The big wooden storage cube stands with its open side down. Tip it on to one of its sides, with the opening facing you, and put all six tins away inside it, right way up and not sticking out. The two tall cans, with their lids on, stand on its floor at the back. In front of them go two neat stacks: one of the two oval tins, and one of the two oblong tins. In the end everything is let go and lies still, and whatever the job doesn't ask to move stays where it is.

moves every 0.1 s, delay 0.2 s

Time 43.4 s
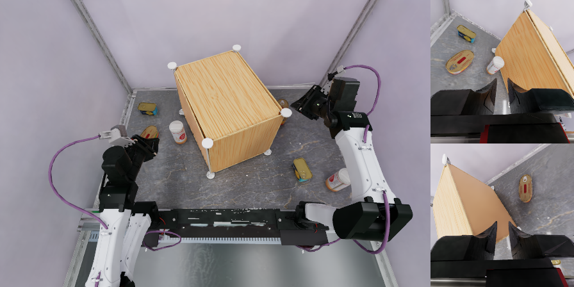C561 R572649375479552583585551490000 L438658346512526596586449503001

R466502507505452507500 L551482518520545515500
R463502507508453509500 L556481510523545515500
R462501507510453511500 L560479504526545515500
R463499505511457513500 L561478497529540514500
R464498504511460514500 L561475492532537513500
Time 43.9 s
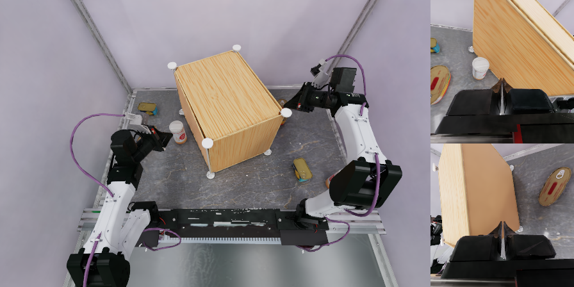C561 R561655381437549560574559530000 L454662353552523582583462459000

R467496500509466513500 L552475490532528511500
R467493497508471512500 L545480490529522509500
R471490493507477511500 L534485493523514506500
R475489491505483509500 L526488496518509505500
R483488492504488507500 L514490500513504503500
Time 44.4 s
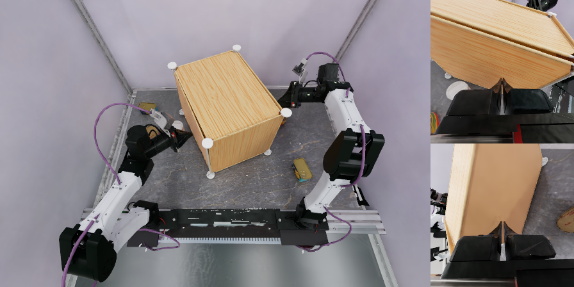C561 R550660385414536535551565557000 L474659348577511563564486424000

R488487494503492506500 L506491502510501502500
R492487495503494505500 L501492503508500501500
R493489496502496504500 L501493502506500500500
R494489497502496504500 L501494501505500500500
R494489497502496504500 L501495500505500500500
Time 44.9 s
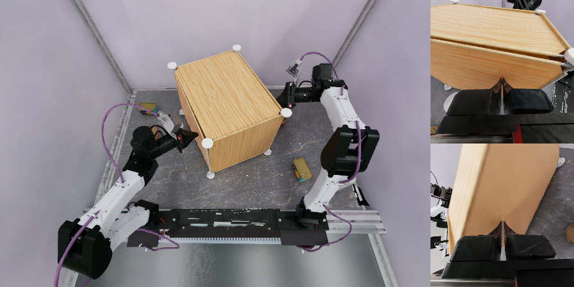C561 R547659383410533530544565561000 L478657348579508560561493421000

R495490497502497503500 L501496500504500500500
R496494498501498502500 L501496500
R498498498 L501496499
L501497499
L501498499
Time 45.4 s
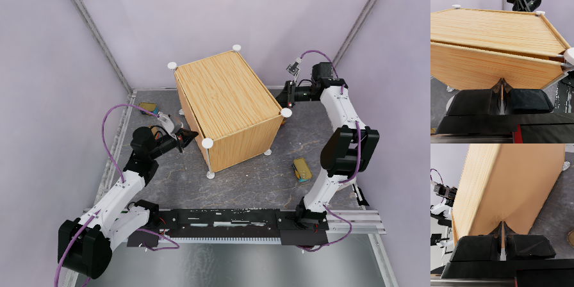C561 R546657383409529528540565564000 L478657348579506561561496421000

hold
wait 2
R492499496499499501500 L505498502
R484498492499498502500 L511498504500502500500
R472494481495493506500 L515495501501505499500
R460489469491488510500 L519492497502508498500
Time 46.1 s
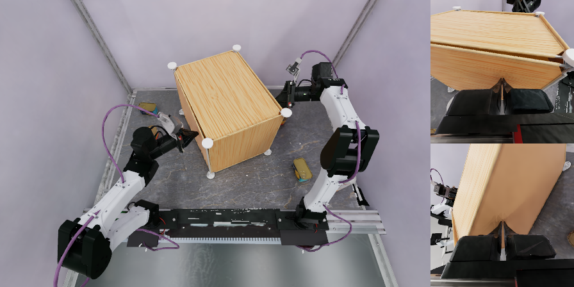C561 R546656383409529528541565565000 L478657348579506561562497421000

R449480454487483514500 L523483492505511497500
R438472442483478518500 L527476488507514496500
R440461440484478519500 L527463487509515495500
R441450439485478520500 L528450486512515495500
R445435434486479520500 L528438484511516495500
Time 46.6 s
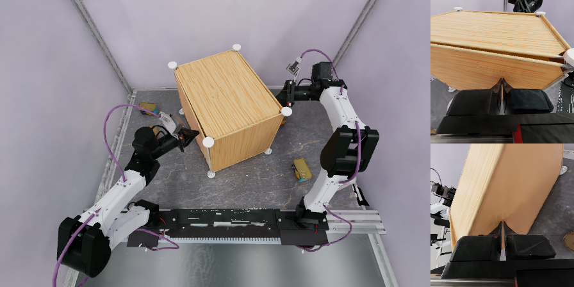C561 R546657384409529529541563566000 L479657349578505562562497422000

R448420429486480520500 L530427481511517495500
R453406417486481520500 L530414476511519494500
R457399406485483520500 L530401473515520492500
R462401395486484522500 L530400468516522492500
R465405389488485523500 L532404463516524491500
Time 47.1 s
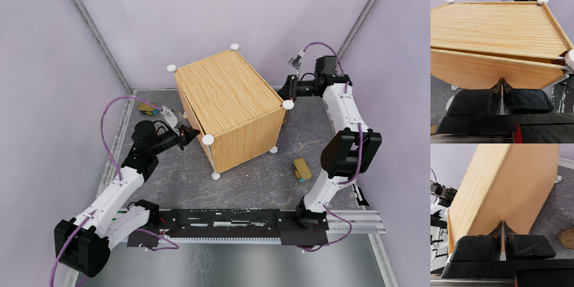C561 R547646383411530533545558568000 L480650348579513560561493421000

R467412387491486524500 L535410461515525491500
R468420389493486524500 L537418459513526492500
R470427395499486523500 L543421462511527492500
R471429402506485521500 L547420467511528492500
R467435424513482518500 L549422483511526491500
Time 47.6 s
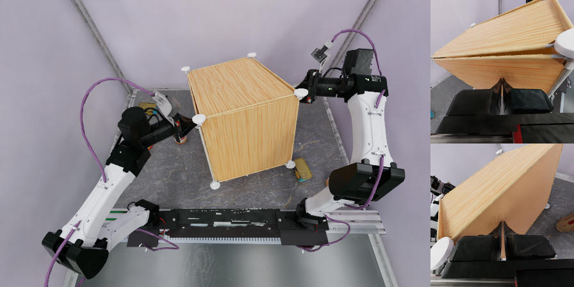C561 R555624364417526549555547568000 L482630343582511557557495418000

R461440442519479514500 L549427497510524491500
R451450465518474512500 L545434510511521490500
R443458480516470511500 L544440513511521490500
R435464489515466510500 L544445514512521489500
R429468496517463508500 L545452514512521489500
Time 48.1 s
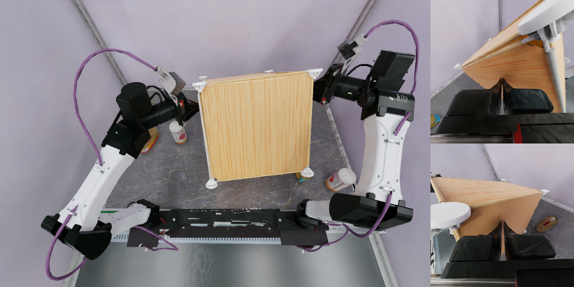C561 R560612367425516564566523571000 L485619357579513560561495421000

R426473500517463507500 L549455511512523489500
R423475501516463506500 L553458510512524488500
R419478501515463505500 L557461510512526489500
R415480501514463504500 L560464508512527489500
R411484499512462504500 L564468507511529489500
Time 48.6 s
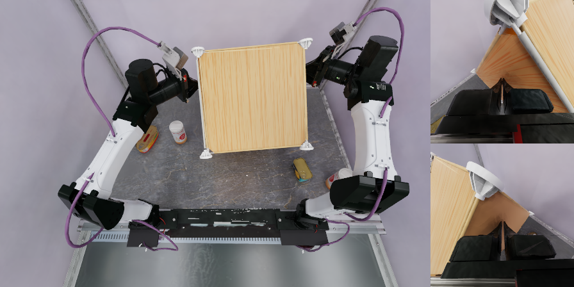C561 R558610386425508565566505575000 L484618377571512569570497429000

R406487497511462503500 L567471505510531490500
R402489495509461503500 L570475503510533490500
R397491493507460504500 L573477501509535490500
R393493491505459504500 L577480498510537490500
R389494489505458504500 L581482495509539491500
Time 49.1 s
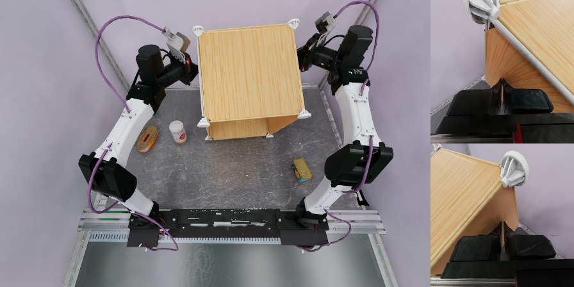C561 R556615409426504567567496574000 L482621400565510575576498435000

R386494487504458504500 L587483491510541491500
R382492485505458505500 L592482487510543491500
R380489479506459505500 L596480479511545491500
R378485474507459505500 L600477473512546490500
R377481465506459505500 L603471463513547490500
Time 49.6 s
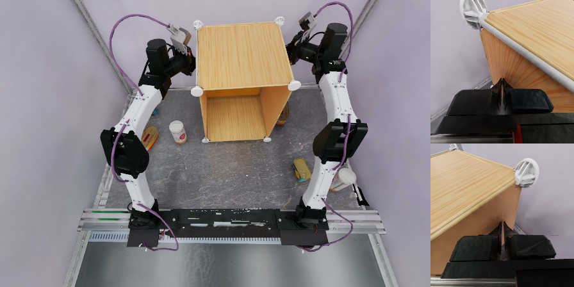C561 R553628432424505565564497576000 L478633424560513579580497440000

R376477460507460505500 L607467455514549490500
R376477451505460505500 L608467447512549491500
R376478446503460505500 L609469442511550491500
R377488444499460505500 L610481438506550492500
R378497444495461505500 L611492436502550493500
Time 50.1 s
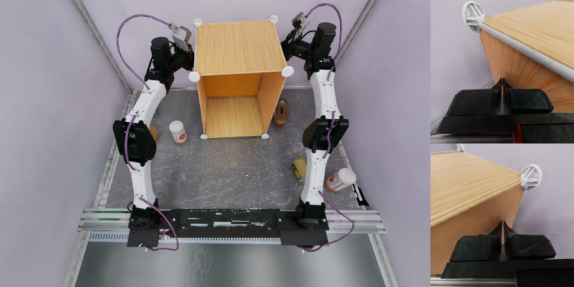C561 R552630440423502564564493577000 L477635434559509580581499441000

R396501453493467504500 L596496445500544494500
R413506465493474504500 L580500455499538495500
R437506478494482503500 L559499467499530495500
R461507491495490503500 L537498479500522496500
R459507490495490503500 L539498479500522496500
